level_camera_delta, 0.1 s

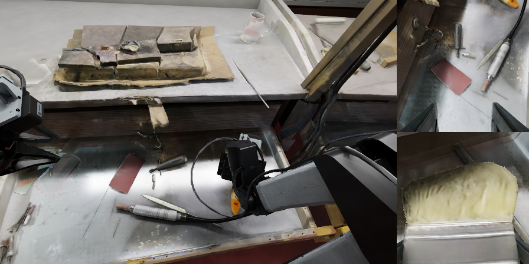R 186 572 308, 17 68 71, 98 -4 -20, 79. L -233 359 203, 65 71 27, 39 -1 -92, 45. Camera 622, 8 81 58, 99 -10 0

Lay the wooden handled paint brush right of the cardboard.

R498486511505499500459 L500500500500500500501
